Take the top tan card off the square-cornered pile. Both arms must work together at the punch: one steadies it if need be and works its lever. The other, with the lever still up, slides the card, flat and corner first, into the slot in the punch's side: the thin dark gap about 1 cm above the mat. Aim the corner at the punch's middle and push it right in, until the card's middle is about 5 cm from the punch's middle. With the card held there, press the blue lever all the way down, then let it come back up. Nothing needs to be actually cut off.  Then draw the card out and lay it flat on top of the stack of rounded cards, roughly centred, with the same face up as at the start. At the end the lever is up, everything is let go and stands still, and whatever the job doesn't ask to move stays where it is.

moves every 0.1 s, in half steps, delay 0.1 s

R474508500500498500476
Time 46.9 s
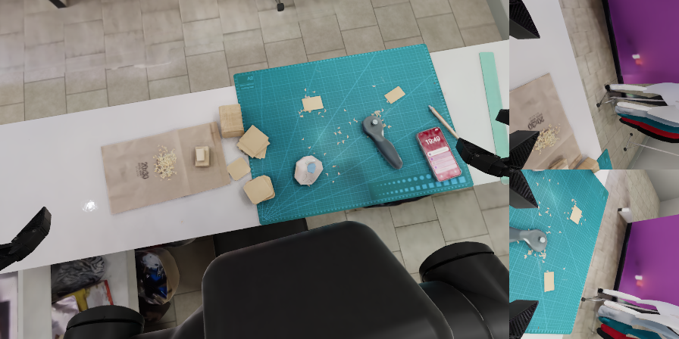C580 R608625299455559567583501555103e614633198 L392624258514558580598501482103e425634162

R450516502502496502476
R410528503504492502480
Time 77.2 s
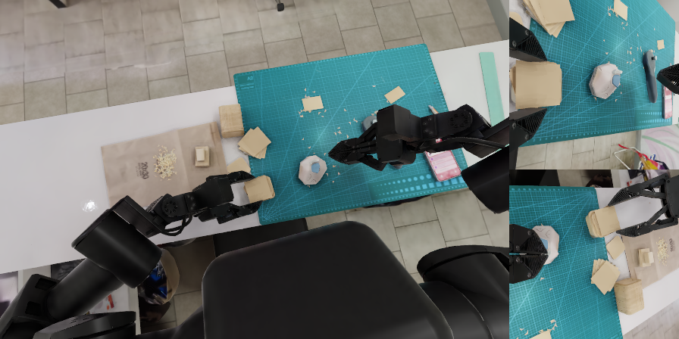C580 R546647286441581502503500600000e639605226 L502665267570567525532502405058e403629191

R500500500500500500540 L500500500500500498524
R500500500500500500540 L492474499500500500518
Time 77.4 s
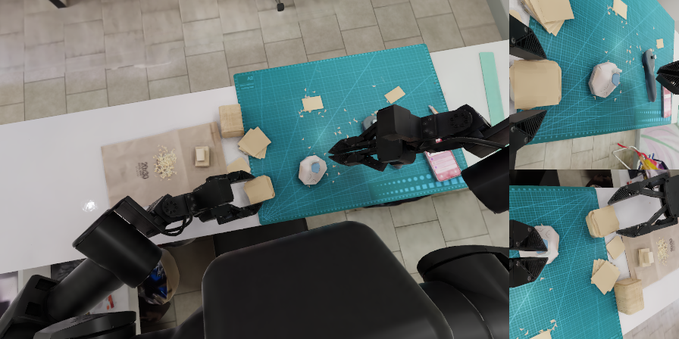C580 R546647286441581502503500600016e639605226 L503666266571566524532501405069e403629190

R500500500500500500535 L488446499500500500507
R500500500500500500523 L480430501
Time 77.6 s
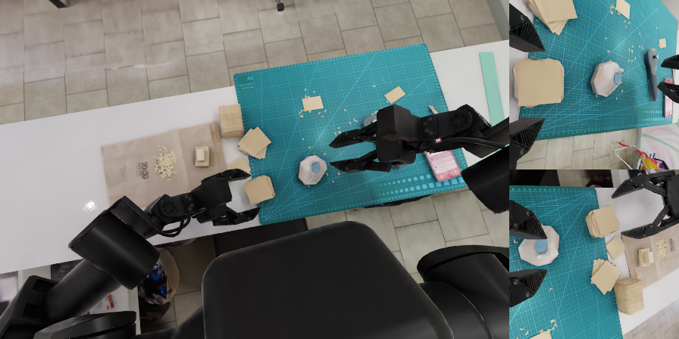C580 R546647286441581502503500600048e639605226 L501662265570567523532499405082e402628191

R500500500500500500513 L470428498
R500500500500500500505 L464444495
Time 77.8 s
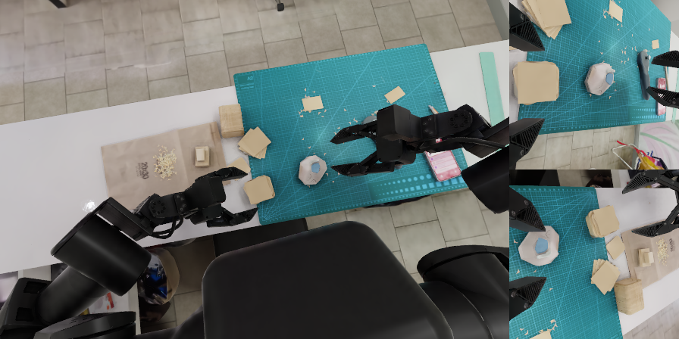C580 R546647286441581502503500600058e639605226 L499656265571567523531500405082e402628191

L468458496
L482480497e487482487
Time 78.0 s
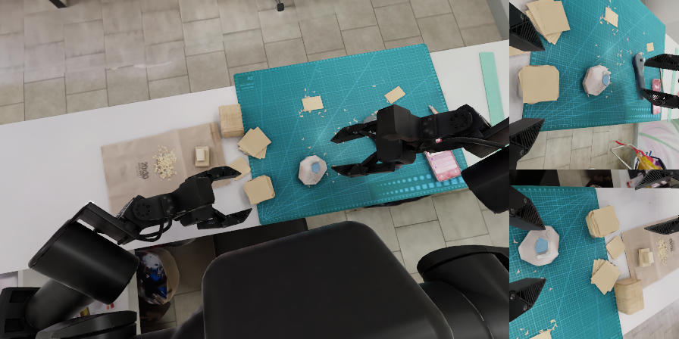C580 R546647286441581502503500600060e639605226 L495650264571567524532501405082e401627189

L494492500e490486495
L496498502
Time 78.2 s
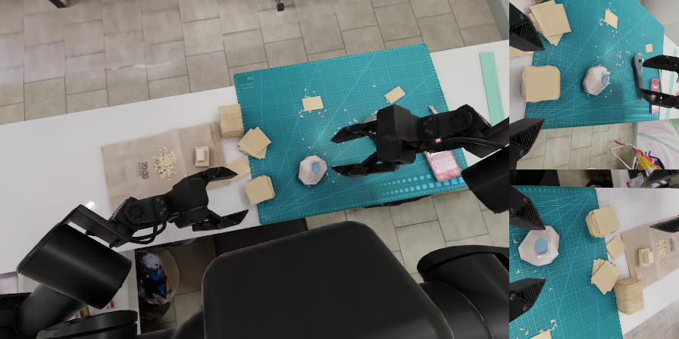C580 R546647286441581502503500600061e639605226 L494650263571567524532501405082e400626188

hold
hold
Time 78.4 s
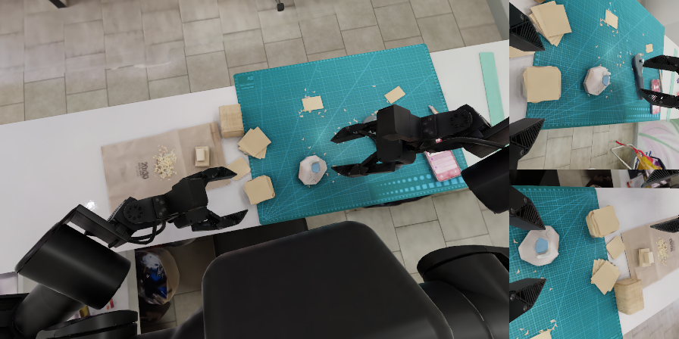C580 R546647286441581502503500600061e639605226 L494650263571567524532501405082e400625188

hold
hold
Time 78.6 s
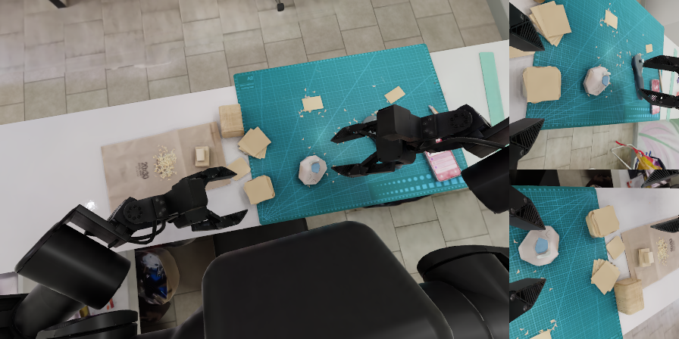C580 R546647286441581502503500600061e639605226 L494650264571567524532501405082e400625188

hold
hold
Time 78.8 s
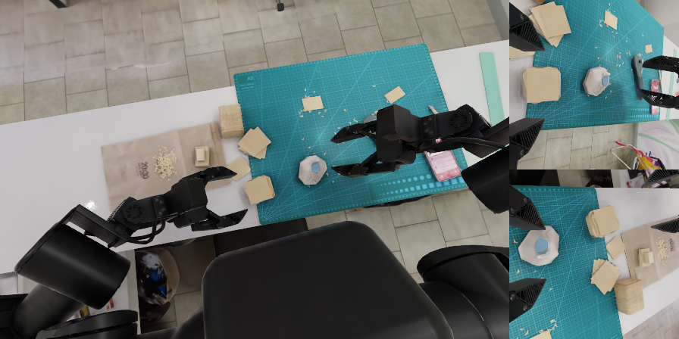C580 R546647286441581502503500600061e639605226 L494649264571566524532501405082e400625188

hold
hold
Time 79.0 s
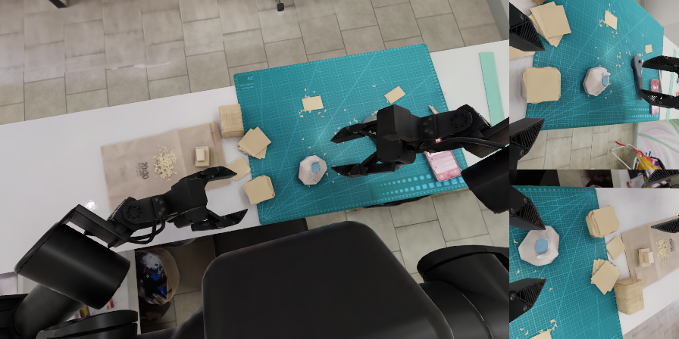C580 R546647286441581502503500600061e639605226 L494649264571566524532501405082e400625188

hold
hold
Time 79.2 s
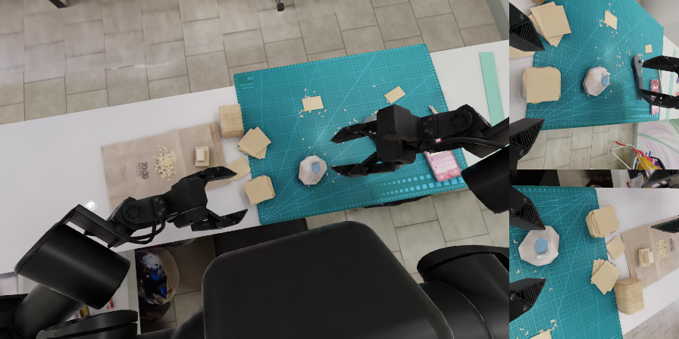C580 R546647286441581502503500600061e639605226 L494649264571566524532501405082e400625188

hold
hold
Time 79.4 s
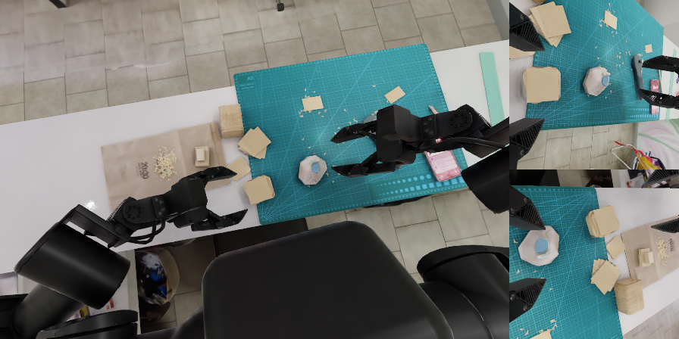C580 R546647286441581502503500600061e639605226 L494649264571566524532501405082e400625188

hold
hold
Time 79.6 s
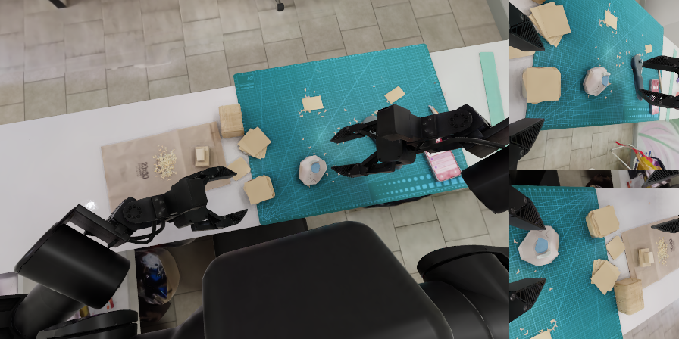C580 R546647286441581502503500600061e639605226 L494649264571566524532501405082e400625188

hold
hold
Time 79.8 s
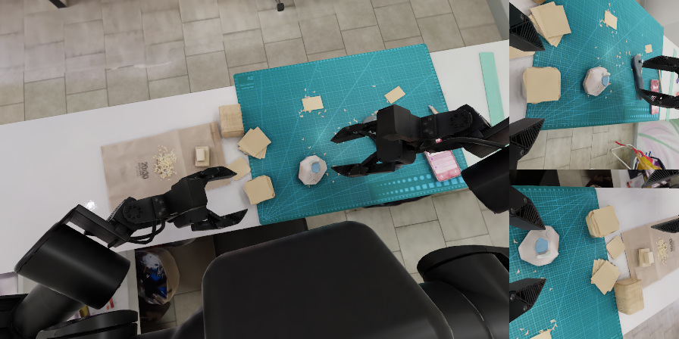C580 R546647286441581502503500600061e639605226 L494649264571566524532501405082e400625188

done
